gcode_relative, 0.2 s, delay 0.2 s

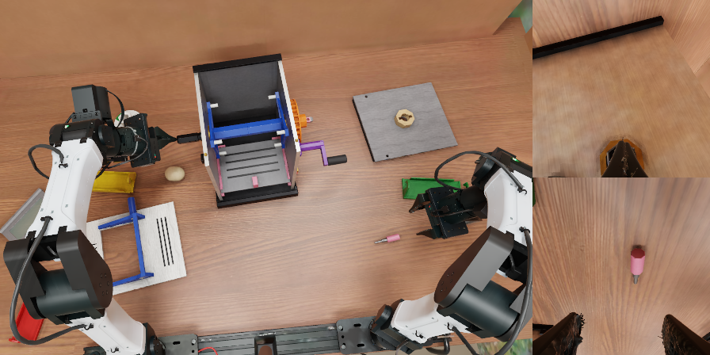R 221 -354 100, -2 39 -92, -99 -12 -3, 44. L 440 175 164, 31 -61 -72, 94 8 34, 0. Camera 54 -9 947, 34 -2 -94, -9 -100 -1

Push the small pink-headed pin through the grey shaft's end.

T1 G91 G1 X-0.3 Y1.9 Z-4.7 A-0.1 B0.0 C0.0 S43.6
